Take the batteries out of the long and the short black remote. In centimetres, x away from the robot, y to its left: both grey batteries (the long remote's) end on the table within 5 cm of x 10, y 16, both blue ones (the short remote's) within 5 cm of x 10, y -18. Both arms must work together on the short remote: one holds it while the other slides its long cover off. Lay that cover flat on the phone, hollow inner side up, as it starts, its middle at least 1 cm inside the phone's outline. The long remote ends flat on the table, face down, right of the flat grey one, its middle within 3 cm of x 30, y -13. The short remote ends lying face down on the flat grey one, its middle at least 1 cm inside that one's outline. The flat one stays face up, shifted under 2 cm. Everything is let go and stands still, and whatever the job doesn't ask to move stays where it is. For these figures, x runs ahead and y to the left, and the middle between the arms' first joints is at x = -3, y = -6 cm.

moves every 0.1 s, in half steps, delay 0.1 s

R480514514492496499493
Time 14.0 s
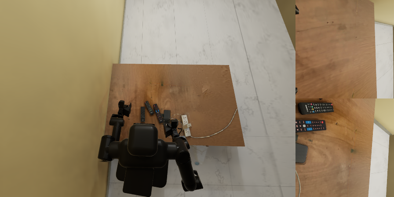C572 R552824299491558581599499512105e571762177 L438852350512558580599500485105e425790225

R457530531485492496494
R445526545485488496495
R443524549485488496492e515562581
R443526549485490496493e512560587
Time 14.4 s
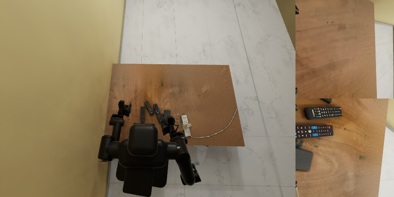C572 R543831304489569572598497518098e572770187 L438852350512558580599500485105e425790225

R443526547485488496495
R443526547485488496492
R445528549485488496493
R445526547486490498495
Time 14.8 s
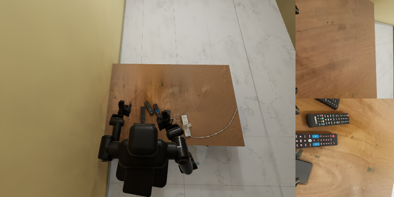C572 R533838312487578561596496526089e571781204 L438852350512558580599500485105e425790225

R445528547486490498492
R443530547483490496493
R445530545483490496495e478524601
R443526547485490496492e480516603
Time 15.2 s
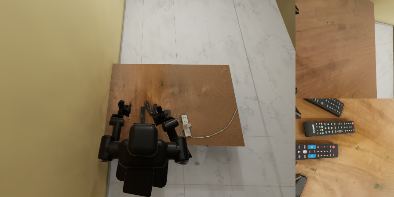C572 R522845319485585550595498532081e565787222 L438852350512558580599500485105e425790225

R449528546485488494493
R451526542485490496495
R465514528490494499500
R473512523492494499493
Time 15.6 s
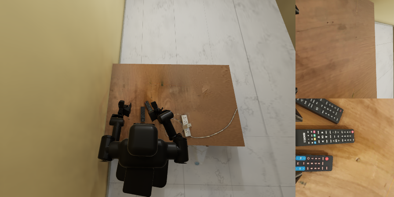C572 R514850326485590541592498538075e560789238 L438852350512558580599500485105e425790225

R474516521492494497493e498492555
R472514519494494499495e502490556
R482512520496496496500
R490512515496498496500
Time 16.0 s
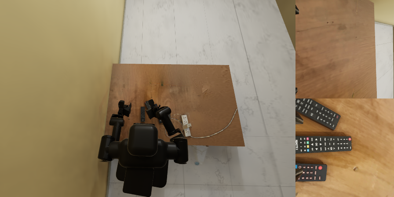C572 R510854329485592535591499541069e559788247 L438852350512558580599500485105e425790225

R487508510496496498500
R487506510496496498500e510490535
R489506509e514488537
R495506513498498498500
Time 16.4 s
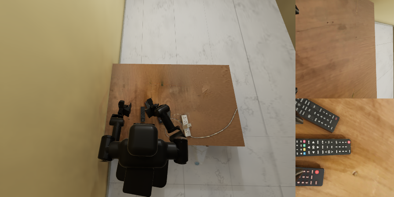C572 R506855331484593532590500543069e558787252 L438852350512558580599500485105e425790225

R495508509496498498500
R495504505
R496500500e505496511
Re509496507
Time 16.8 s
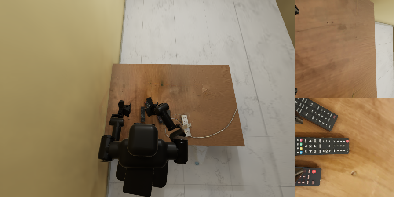C572 R505855332484594531590501543069e559785255 L438852350512558580599500485105e425790225

R504502502
hold
hold
hold
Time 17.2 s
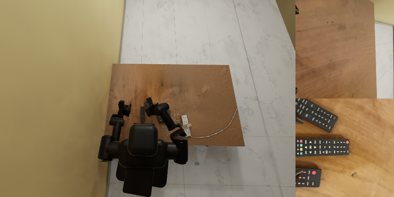C572 R506856332485594531590500544069e559785257 L438852350512558580599500485105e425790225

hold
R495530507
R492558515500498500500
R495556509
R495550509
R491546511e495488529
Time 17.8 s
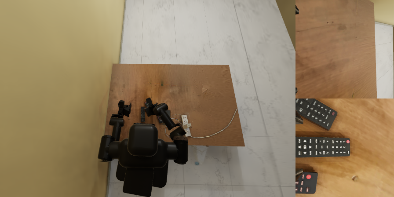C572 R505866335484594531590500544069e558784260 L438852350512558580599500485105e425790225

R491544509e493488529
R499536510
R499530508
R491522505
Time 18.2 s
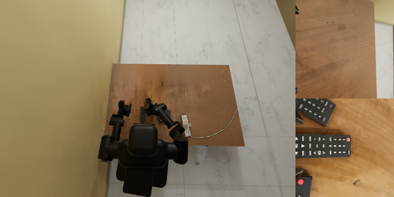C572 R504874336485594531590500544069e557782264 L438852350512558580599500485105e425790225

R493518505
R496510504e500492516
R496510502500498500494e502490518
R501512506502498498494
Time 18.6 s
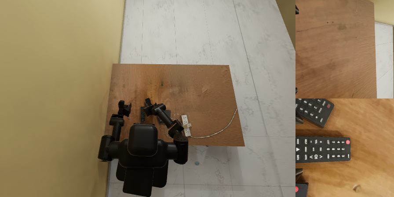C572 R502876337484594531589501545068e555781266 L438852350512558580599500485105e425790225

R503514506
R496514504
R492506503
R496502500500498500481
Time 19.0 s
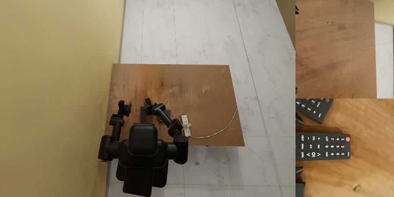C572 R503879338485594531589500545064e554781268 L438852350512558580599500485105e425790225

R498500500500500500481e508492513
R498500500500500500467e508492513
R504500504500498498476
R502502502500500500481
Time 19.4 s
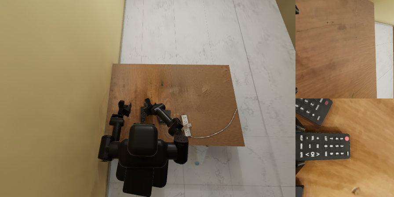C572 R502879338484594531589500546045e555780269 L438852350512558580599500485105e425790225

R502502500500500500481
R500500498500500500481
hold
hold
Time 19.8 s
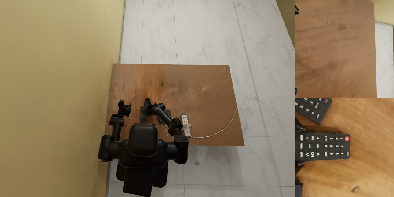C572 R502879338485594531589500545045e555780269 L438852350512558580599500485105e425790225

hold
hold
R500496498500502500490
R500492498
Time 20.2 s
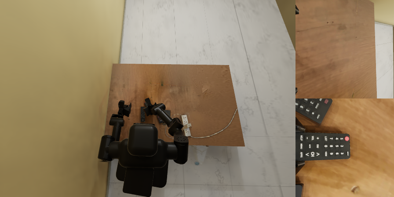C572 R502879338485594531589500545045e555780268 L438852350512558580599500485105e425790225

R498492486500516500490
R501494478500528500490
R498500464498534504490
R493500459498536504490
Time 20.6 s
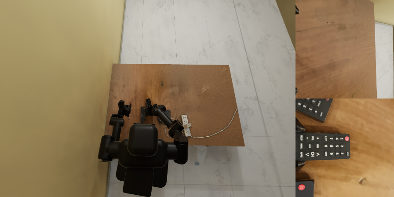C572 R504878334491594533595498530045e556783263 L438852350512558580599500485105e425790225

R493500459498538504490e500520452
R493500459500540504490e501516454
R500500464500534500490
R500502462498528500490
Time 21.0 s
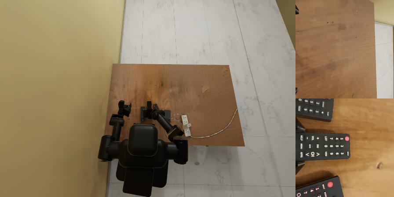C572 R504878327500594534600499504045e555786254 L438852350512558580599500485105e425790225

R497500474500524502490
R494498481500520504490
R498500482500518502490e505502487
R498498484500518502490e507500495
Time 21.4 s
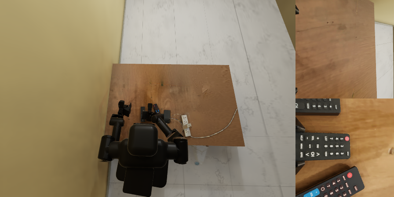C572 R503878322504594533599500488045e554788248 L438852350512558580599500485105e425790225

R500500486500514500490
R499498494500508500490
R497504494
R496506498500504500490
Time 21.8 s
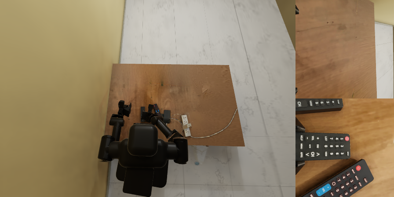C572 R504878320506594533598500483045e555788247 L438852350512558580599500485105e425790225

R498504500e505498509
Re509498509
hold
hold
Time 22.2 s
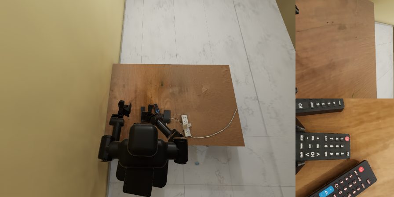C572 R503879319506594533598500481045e555788248 L438852350512558580599500485105e425790225

hold
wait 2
R500500500502500500507
hold
R500500498500500502514 L508500497498500500500e472496503
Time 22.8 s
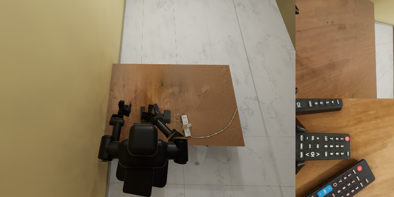C572 R504879320507594534598499481045e555788248 L438852350512558580599500485105e424790225

R498498498500500502513 L517500492496500500500e466494504
R499470488500498500511e528496501 L533500488492504503494
R500444480e545496493 L547500485490502501494
R498434482 L545498485492502501495
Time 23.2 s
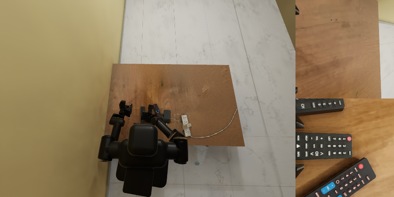C572 R504873318507594533598499481057e560787247 L442853347511563577599501486100e421790226

R513442492506488503500 L556498481490502501493e491500509
R534452494509478505500 L563500474484502502495e490500515
R540464501508482503500 L558498479488504501500
R543466505510478503500 L558496481490502501493
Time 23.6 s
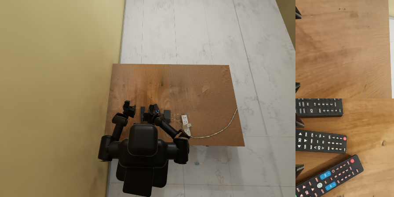C572 R509864317502593538600501491057e572785245 L453853343511570571599501485094e423790227

R549464506513472505500 L565500474486502502494
R553472508510478501500 L558498481488502501500e503502522
R549470508510478503500 L554498484488502501494e499502526
R550462510513472505500 L558502477486504504495
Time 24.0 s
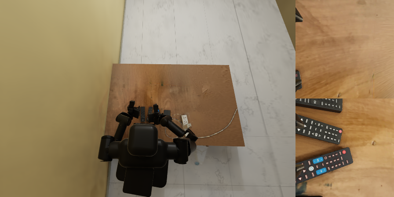C572 R517858318491589544599506509057e585779244 L463853338509576564599501484087e427791230

R554470510510478501500 L558500477488502501500
R551468508510478501500 L560500477488502499493
R552462510513472505500 L564500476484502502494e522502530
R552470510510478501500 L556500479488502501500e510500531
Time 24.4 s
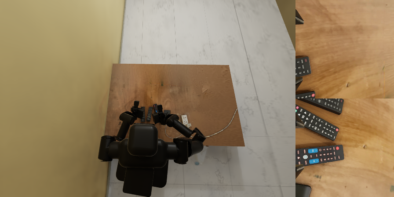C572 R527851320480585548596507528057e598770244 L476854333509583555599500484079e433791233

R552470510510480501500 L552502482488502501493
R549462508513472505500 L559506473484502504494
R551470508510478501500 L558500477488502499500
R551470508510480501500 L554500478488502501494e515498528
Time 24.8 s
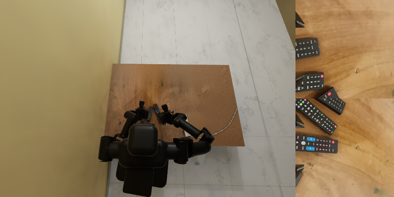C572 R538845321471582550590505543057e608759243 L487854328509587548598500482073e438791238

R551464508513472505500 L557504473484502504495e503496546
R551472506510478501500 L554504480488504501500
R551474506508480501500 L548504482488502503493
R545472505508478503500 L552504478486500504494
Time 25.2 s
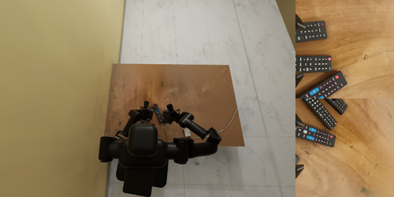C572 R545838323459576550581505559057e615749241 L496855323507592539598500482066e441790245

R555476506508480499500 L554502480488502501500
R532488502506488499500 L531502488492502501500
R527490503504490502500e507488489 L512502497
R522488501504488502500 Le478496521
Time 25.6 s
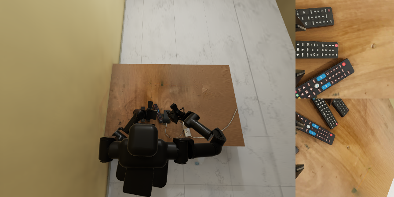C572 R552835323452574548573503568057e618742240 L503855321507594533598500481062e441789251

R531486504506492499500 Le471496524
R523488503504492502500 L496502500
R518492502502494502500
R517494504502494500500
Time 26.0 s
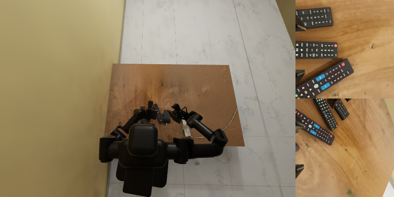C572 R556832324449572547569501572057e619740239 L504855321506594533598500481062e438788254

R516494502502494500500 Le471494526
R516492502504494500500 Le465492530
R514492502504494500500 L494502503
R508496501
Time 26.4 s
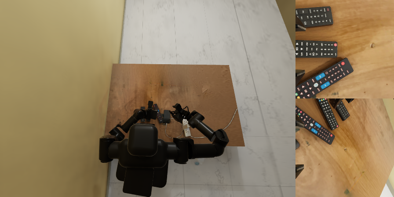C572 R559831325447571546566500575057e620739239 L504855321507594534598500481062e436788256

R504498502
hold
hold
hold
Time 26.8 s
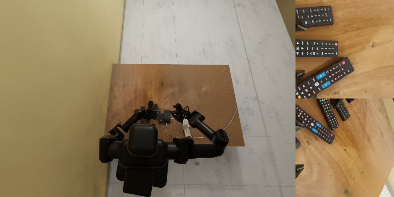C572 R559831325447571546565500576057e620738239 L504855321507594533598500481062e435788257

hold
hold
hold
L501528508
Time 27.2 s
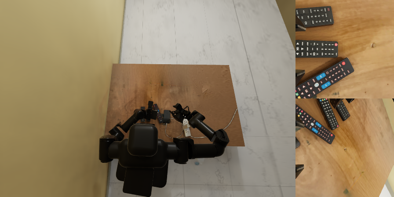C572 R559831325447571546565500576057e620738239 L504855321507594533598500481062e435787257

L502558518
L500556514
L501550512500502502505e503488530
L506548515500502500505e506488532
